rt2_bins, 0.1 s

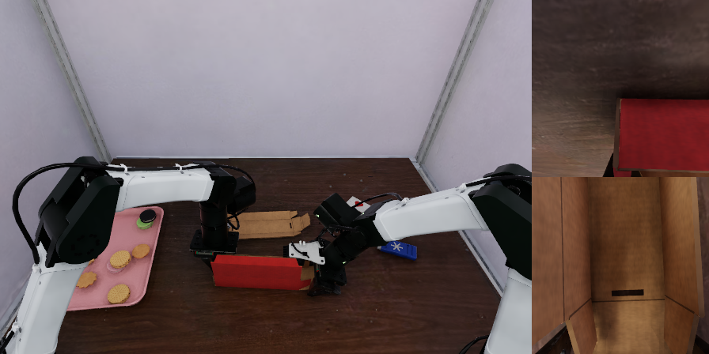R 240 -112 14, 2 46 -89, 100 -6 -1, 78. L 252 115 37, -22 4 -98, -6 -100 -3, 8. Camera -161 -2 665, 77 0 -64, 0 -100 0

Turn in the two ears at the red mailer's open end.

0 128 128 128 128 128 129 43 128 128 128 128 128 128 255
